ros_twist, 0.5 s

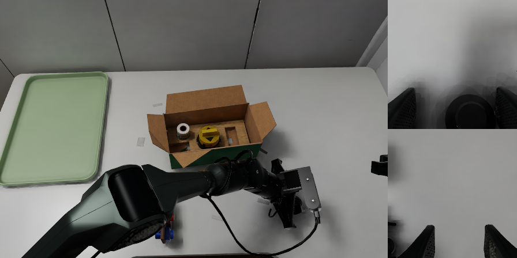R 220 -389 215, 58 -4 -82, -7 -100 1, 36. L 217 -267 12, 0 -72 -70, -100 0 0, 56. Camera -1 -2 698, 53 -1 -85, -2 -100 0

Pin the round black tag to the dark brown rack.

right_twist: {linear: {x: 0.000, y: 0.000, z: 0.000}, angular: {x: 0.00, y: 0.00, z: 0.00}}
right_gripper: {position: 0.035}
left_twist: {linear: {x: -0.018, y: 0.014, z: 0.004}, angular: {x: 0.00, y: 0.00, z: 0.00}}
left_gripper: {position: 0.056}
